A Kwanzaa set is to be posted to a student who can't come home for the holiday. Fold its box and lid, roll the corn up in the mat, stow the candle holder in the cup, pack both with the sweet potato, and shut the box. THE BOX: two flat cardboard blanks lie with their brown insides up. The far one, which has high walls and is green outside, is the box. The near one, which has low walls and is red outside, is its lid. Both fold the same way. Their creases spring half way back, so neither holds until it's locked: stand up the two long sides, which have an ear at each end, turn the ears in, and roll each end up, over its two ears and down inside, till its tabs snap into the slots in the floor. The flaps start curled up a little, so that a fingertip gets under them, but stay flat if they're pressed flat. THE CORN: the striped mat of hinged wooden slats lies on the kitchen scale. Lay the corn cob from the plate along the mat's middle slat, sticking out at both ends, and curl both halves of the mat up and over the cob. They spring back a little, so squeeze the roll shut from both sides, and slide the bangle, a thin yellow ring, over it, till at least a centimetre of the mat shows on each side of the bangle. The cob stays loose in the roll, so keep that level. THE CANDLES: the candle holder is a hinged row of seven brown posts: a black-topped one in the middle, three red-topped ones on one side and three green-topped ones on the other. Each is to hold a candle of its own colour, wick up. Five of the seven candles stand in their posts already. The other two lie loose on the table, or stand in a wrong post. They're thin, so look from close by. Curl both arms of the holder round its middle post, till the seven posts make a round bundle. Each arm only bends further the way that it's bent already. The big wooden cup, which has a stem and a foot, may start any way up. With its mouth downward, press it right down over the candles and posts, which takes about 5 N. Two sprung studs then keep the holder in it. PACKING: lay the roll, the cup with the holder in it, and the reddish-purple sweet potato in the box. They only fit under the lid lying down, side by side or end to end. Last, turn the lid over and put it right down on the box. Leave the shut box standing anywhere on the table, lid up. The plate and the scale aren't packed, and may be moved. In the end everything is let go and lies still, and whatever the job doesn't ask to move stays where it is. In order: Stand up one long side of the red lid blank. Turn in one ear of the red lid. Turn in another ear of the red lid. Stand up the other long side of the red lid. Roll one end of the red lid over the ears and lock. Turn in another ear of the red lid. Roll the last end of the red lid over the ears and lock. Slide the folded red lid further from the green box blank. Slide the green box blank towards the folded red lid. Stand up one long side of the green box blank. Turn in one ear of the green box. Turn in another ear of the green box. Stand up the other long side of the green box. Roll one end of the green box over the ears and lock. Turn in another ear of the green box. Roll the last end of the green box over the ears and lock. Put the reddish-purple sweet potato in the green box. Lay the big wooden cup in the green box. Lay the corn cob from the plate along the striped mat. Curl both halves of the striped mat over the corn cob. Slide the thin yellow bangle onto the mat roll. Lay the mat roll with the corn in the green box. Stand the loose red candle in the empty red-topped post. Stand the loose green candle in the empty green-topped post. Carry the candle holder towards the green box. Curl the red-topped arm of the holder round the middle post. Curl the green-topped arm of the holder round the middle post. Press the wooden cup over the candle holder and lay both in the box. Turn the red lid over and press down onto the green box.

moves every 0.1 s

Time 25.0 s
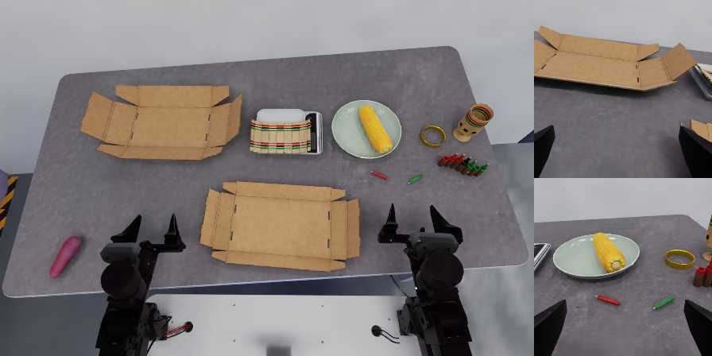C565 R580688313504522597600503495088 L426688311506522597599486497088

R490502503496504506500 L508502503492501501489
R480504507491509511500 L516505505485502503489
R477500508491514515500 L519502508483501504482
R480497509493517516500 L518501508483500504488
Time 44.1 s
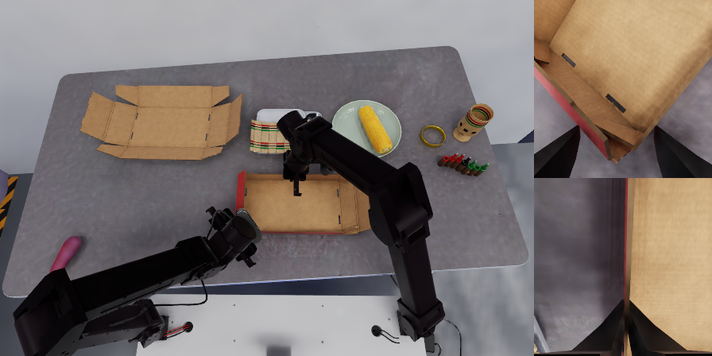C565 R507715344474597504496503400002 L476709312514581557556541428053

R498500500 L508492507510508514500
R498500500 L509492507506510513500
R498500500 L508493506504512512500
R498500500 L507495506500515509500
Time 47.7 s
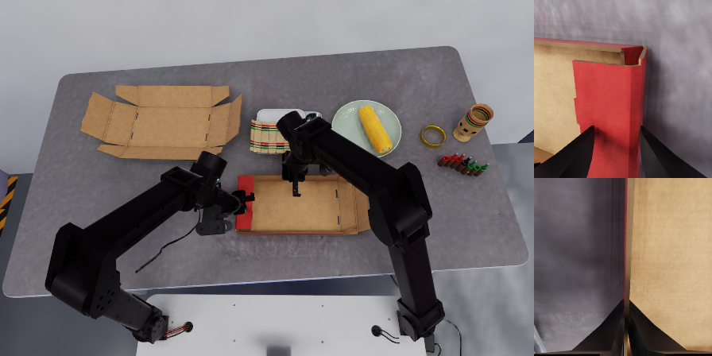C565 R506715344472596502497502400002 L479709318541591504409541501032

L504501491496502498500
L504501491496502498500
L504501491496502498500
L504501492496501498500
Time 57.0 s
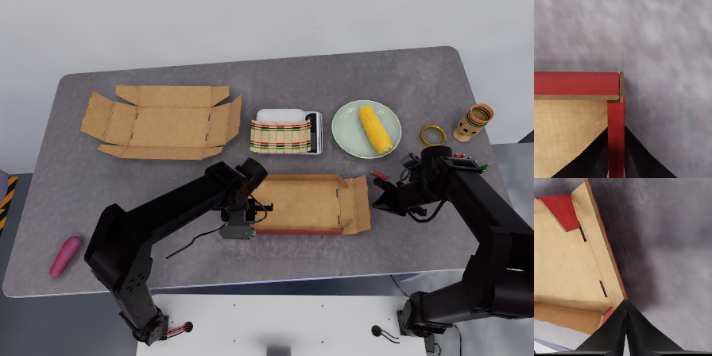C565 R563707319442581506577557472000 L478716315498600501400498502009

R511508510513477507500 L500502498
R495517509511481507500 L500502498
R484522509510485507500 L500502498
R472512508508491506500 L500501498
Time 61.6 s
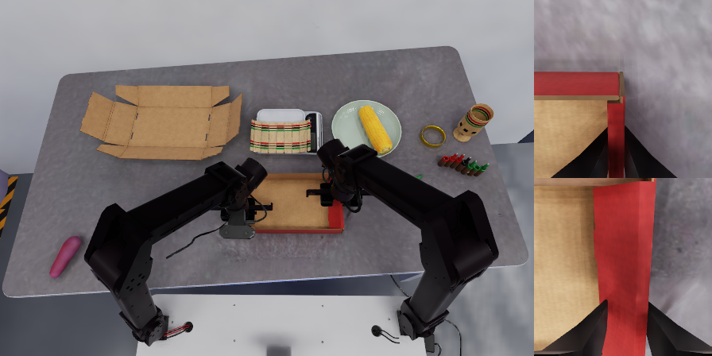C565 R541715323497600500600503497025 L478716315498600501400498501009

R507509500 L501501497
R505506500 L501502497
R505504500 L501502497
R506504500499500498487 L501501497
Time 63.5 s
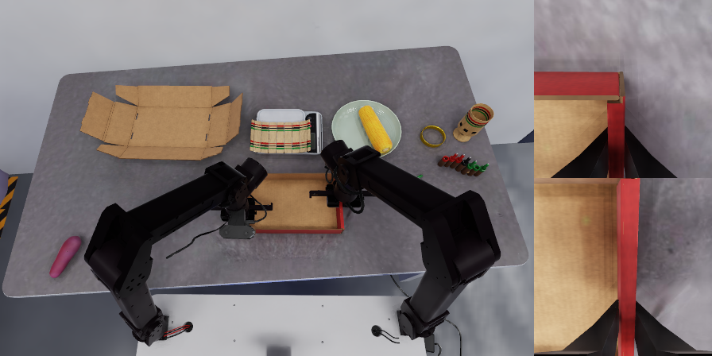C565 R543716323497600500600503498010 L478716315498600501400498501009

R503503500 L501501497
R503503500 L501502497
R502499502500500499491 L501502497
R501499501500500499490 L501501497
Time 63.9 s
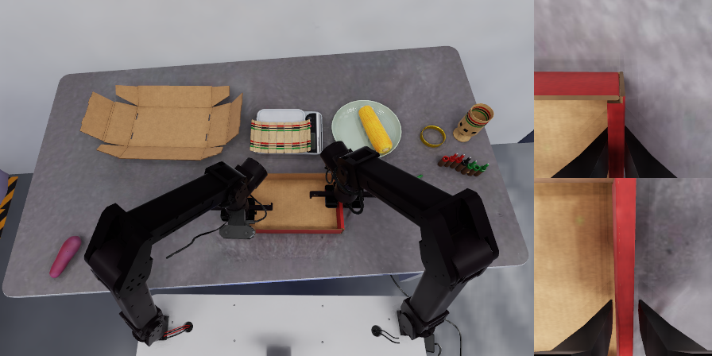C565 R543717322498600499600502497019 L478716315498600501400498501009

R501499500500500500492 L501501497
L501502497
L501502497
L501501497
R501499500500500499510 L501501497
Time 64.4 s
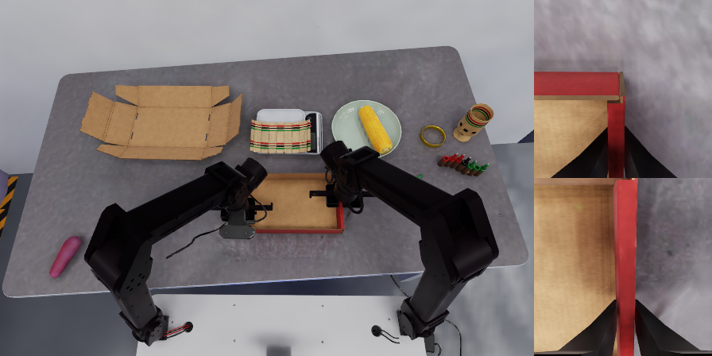C565 R543717323498600499600502497014 L478716315498600501400498501009

R501499500500500499510 L501502497
R501500500500500500507 L501502497
L501501497
L501501497
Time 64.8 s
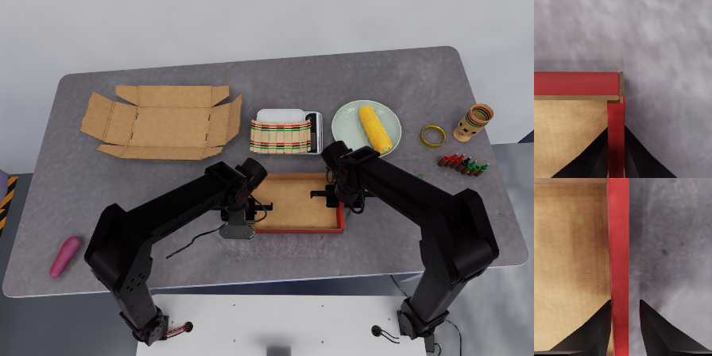C565 R544717323499600499600501496021 L478716315498600501400498501009

L501502497
R496500500 L501501497
R494501500 L501501497
R493502501 L501501497
R493503501 L501502497
R496503501 L501502497
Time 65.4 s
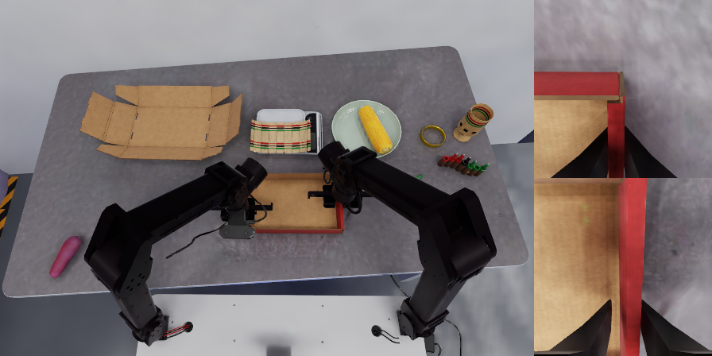C565 R542717323499600499600501497021 L478716315498600501400498501009

R497502500 L501501497
R500501500500501500490 L501501497
R501501500500500500490 L501502497
R502501500500500500481 L501502497
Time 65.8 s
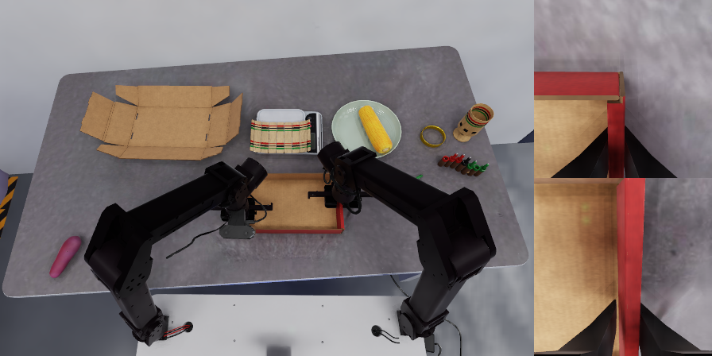C565 R543717323499600500600501497014 L478716315498600501400498501009

R502501500500500501486 L501501497
R500501500500500501492 L501501497
R499501501500501501492 L501501497
R499501500500501501492 L501502497
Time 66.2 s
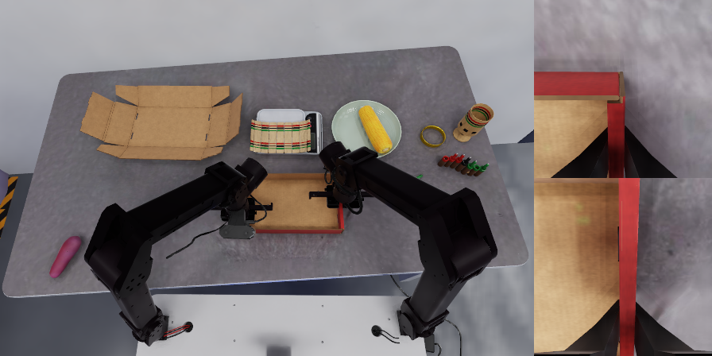C565 R543717323499600499600501497008 L478716315498600501400498501009

L501502497
L501501497
L501501497
L501502497
L501501497
L501501497
L501501497
L501501497498500499514
L501502497498500499512
L501501496497500499509
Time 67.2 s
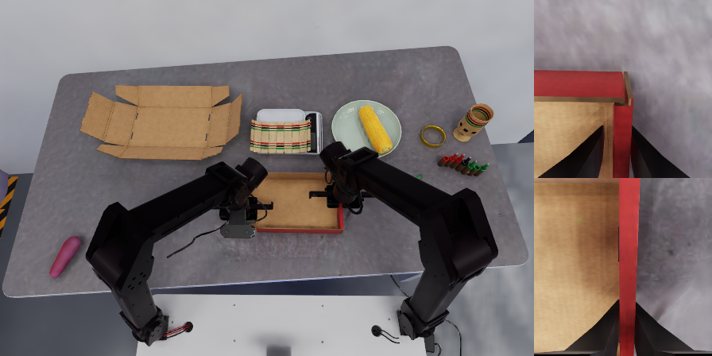C565 R543717323498600500600502496008 L478717316498600502400498501019

L501498494497501499500
L501498495
L501498498
L501488498499500499511
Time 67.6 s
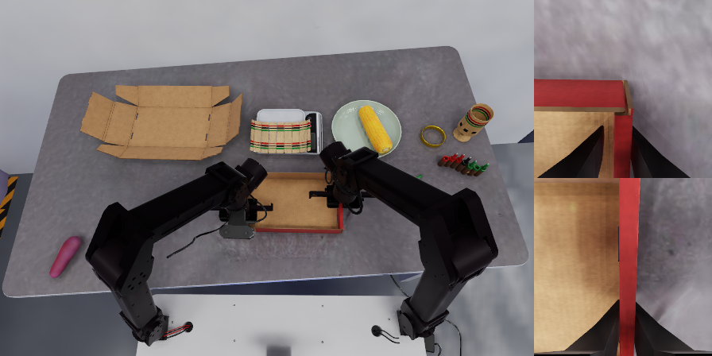C565 R543717323498600500600502496008 L478717315498600500400498502019

L500477499500500500511
L496468502501497499508
L490465504501494499500
L491476503501494499500
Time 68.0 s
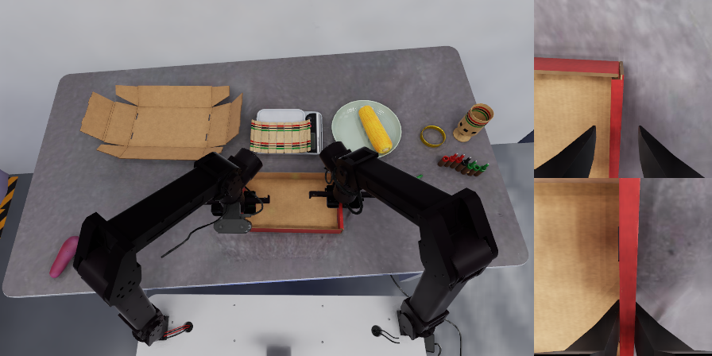C565 R543717323498600500600502496008 L477705316500600502400500498030

L486487507502489498500
L479493512503484496500
R511499490 L477493515504483495507
R521498480 L482495513504485495507
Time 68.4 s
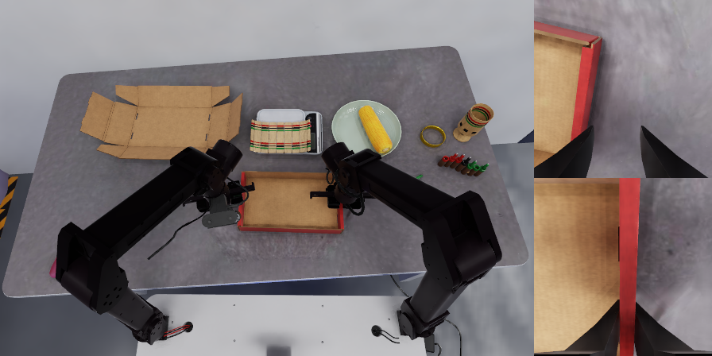C565 R543717323497600501600504496008 L470702320503600506402504482033

R530497470498499498492 L485496511504486495505
R523497478498498497492 L491498508503490497500
R523496480499498498492 L490497509503490497500
R528495478 L487497510503489496500
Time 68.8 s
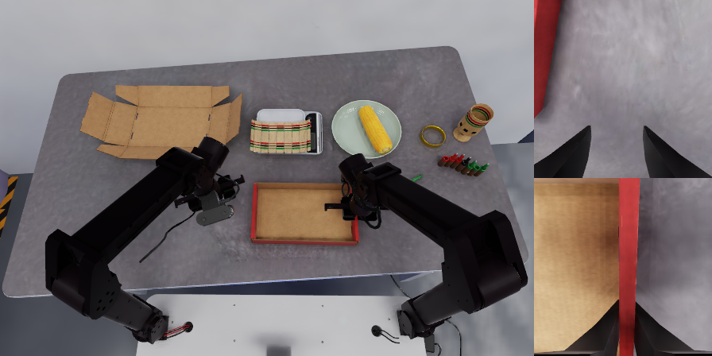C565 R552717314497600500600503496008 L465701323506599509405508470037

R534494474 L483495513504486495500
R521495484 L490497509503491497500
R523495488 L491497509503491497507
R530496487 L487497510503489496507
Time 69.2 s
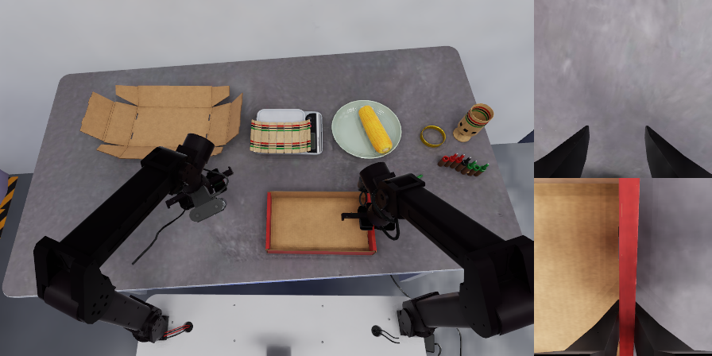C565 R564716307498600500600502496008 L459699327508599514411513456041

R536495484 L482495513504486495500
R537496487499497499492 L483496514504486495500
R537496491499497499492 L484497514504486495500
R538497493499497500492 L484497513504486495500
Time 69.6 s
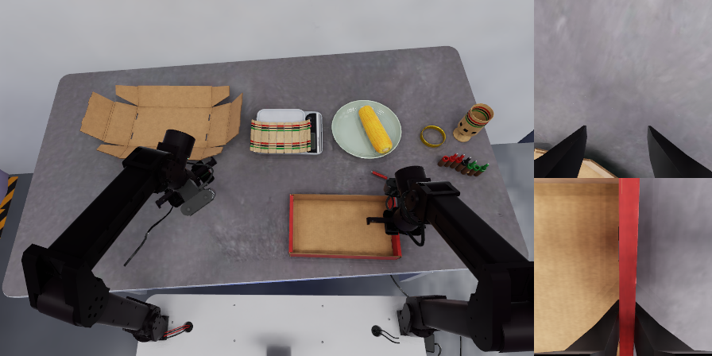C565 R578716304499600500600501495008 L451697331510597520421520442043

R525497494499497500492 L490497509504491496500
R524497494499497500492 L490498510504491496505
R530497494 L486498512504489496505
R537497493 L482497515504487496500
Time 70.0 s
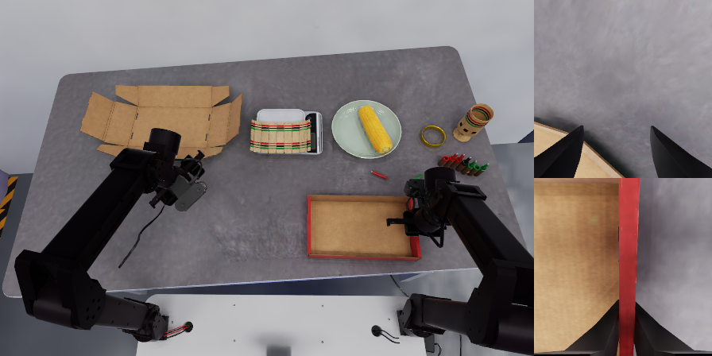C565 R590716303499600500600501495008 L446697335510596525429525434047

R525497495499497500492 L489498511503490497500
R525497496499497500492 L489498511504490496500
R530497495 L486499513504489495500
R537497494 L481498515505487495500
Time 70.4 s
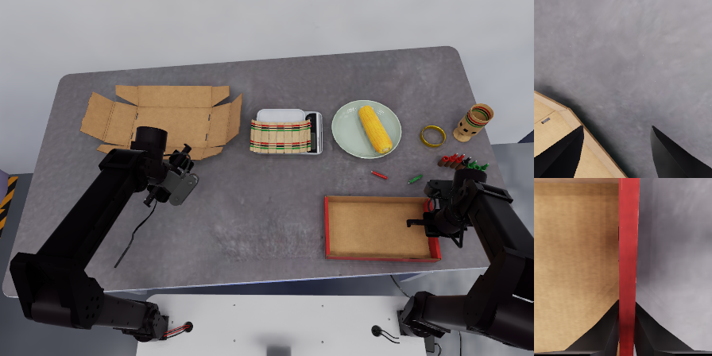C565 R602716302499600499600501495008 L440696339510595530440530426047

R525497496 L488499511504491496500
R525497497 L488499511504491496500
R530496496 L485499513504489496500
R536496495 L481499516504486496500
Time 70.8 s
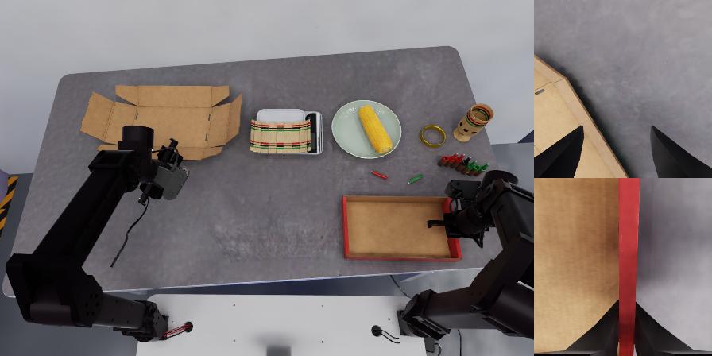C565 R614716302500600499600500495008 L433696342509593535451535420047

R523497496 L488500512503490497500
R522497497 L488500512504491496500
R528496497 L484499515505489496500
R535496496 L479500517506487495500
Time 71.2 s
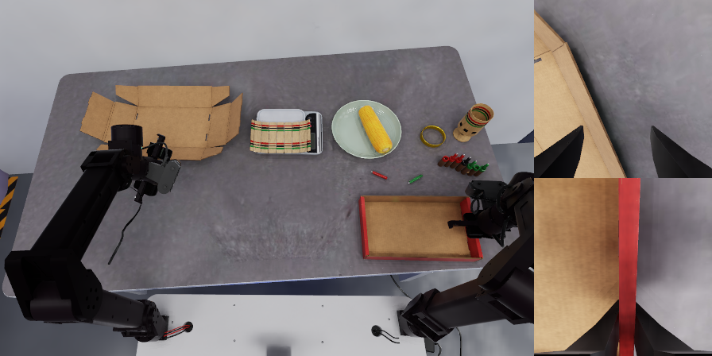C565 R626716301500600500600500496008 L427696346508592539463539416047

R522497496 L487500513504490496500
R521497496 L487500513504490496500
R524497496 L485500514504490496500
R526496496 L483498515505489496500
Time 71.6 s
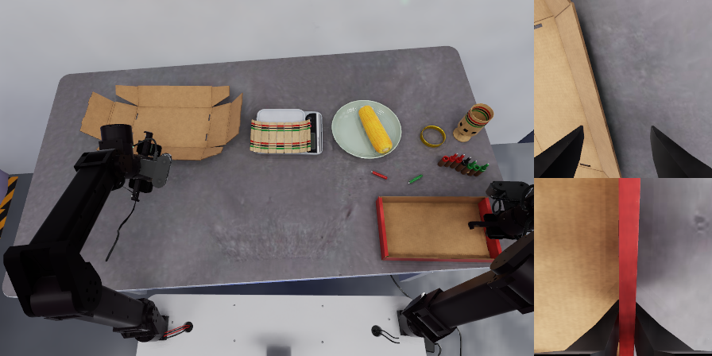C565 R635716301500600500600500496008 L422697349506591542474542413047

R521497496499498501492 L487497514505491497500
R511497497 L493497511504494498500
R506499497 L492497512504494498500
R505500497 L490498512504493497500
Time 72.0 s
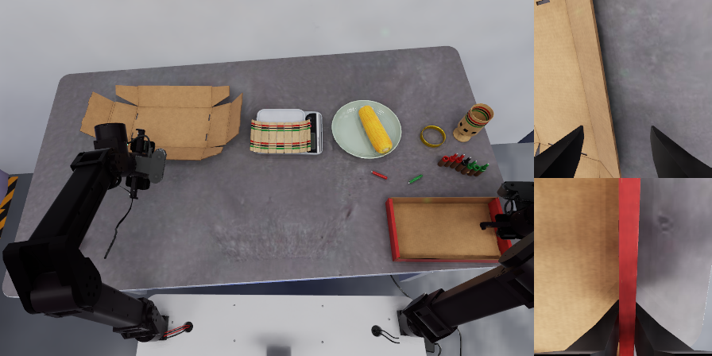C565 R642716301500600500600500497008 L418698352505589545483545412047

R505501497 L489497512505493497500
R504500497 L491497511504494498500
R504499498 L493497510504495498500
R504499498 L493498509503495498500
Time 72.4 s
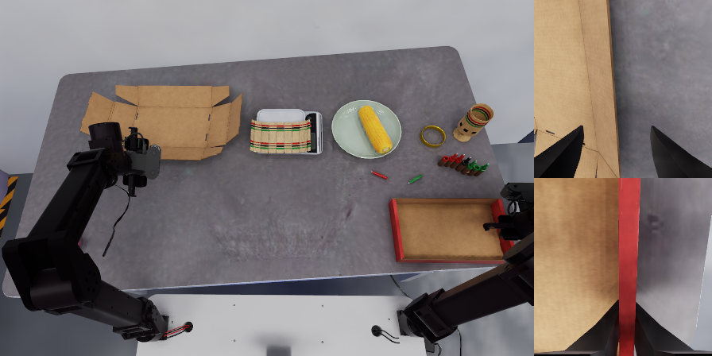C565 R645717300499600499600500497008 L413698354503588547491547412047

R504499498 L493497509504495498500
R504500498 L493497509504495498500
R502499498 L496497508503497498500
R500498498 L498498506502498499500
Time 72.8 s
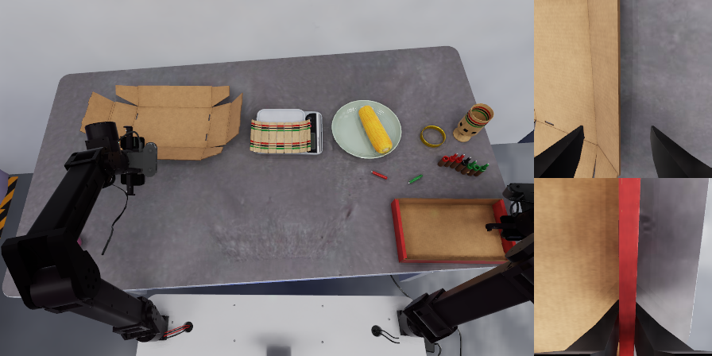C565 R646718300499600499600501498008 L411698355502587548495549413047

R499497498 L500497505
R499497498 L500497505
R499498498 L500497505
R499498498 L500497505
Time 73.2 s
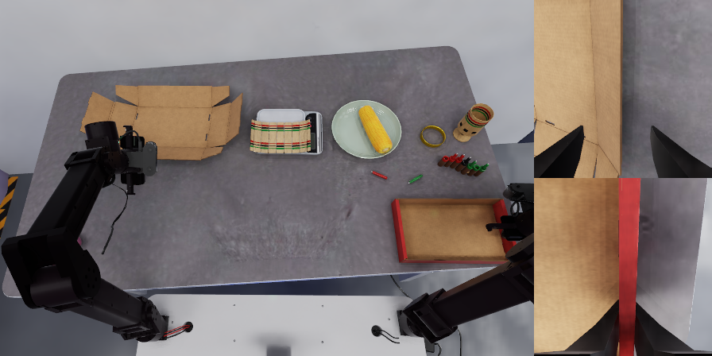C565 R646718300499600499600501498008 L411698356502587549496549413047

R499498499 L500497504
R499498499 L500498502
hold
hold
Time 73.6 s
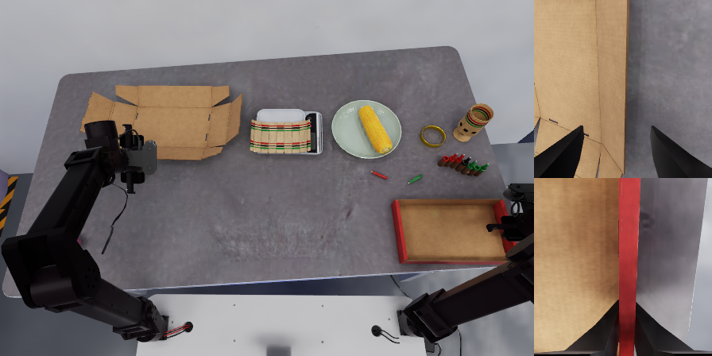C565 R646717300499600498600501498008 L411697357502587550496550413047

hold
hold
R500500500501500500514 L500513508500500500493
R500500500501501500512 L500525516500500500493
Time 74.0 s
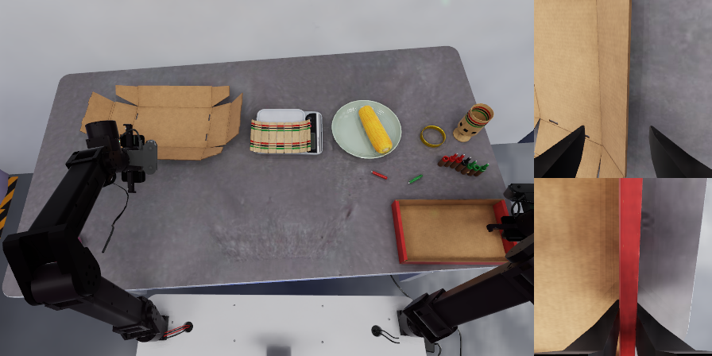C565 R646717299499600499600501498013 L411700358502587550496550413044

R500500501501500500510 L499526516500500500495
R499490501500500501512 L499522516
R499479501500500501512 L500522517
R496468502500501500508 L500523515
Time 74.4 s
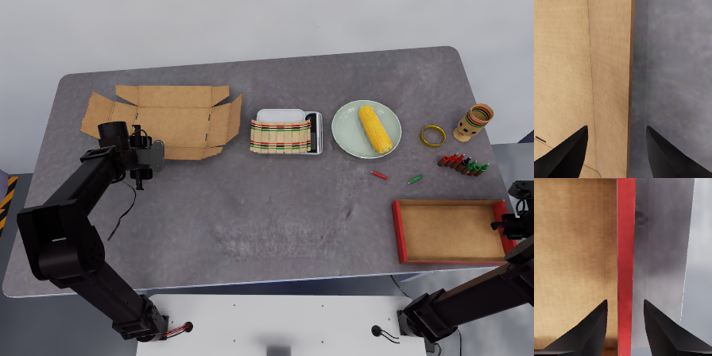C565 R646712300500600499600500498027 L411710364502587550496550413041

R491464501500502501500 L500519513
R489467501500503501500 L499514511
R479476504499507502505 L499508507
R469483508499510503505 L499503503
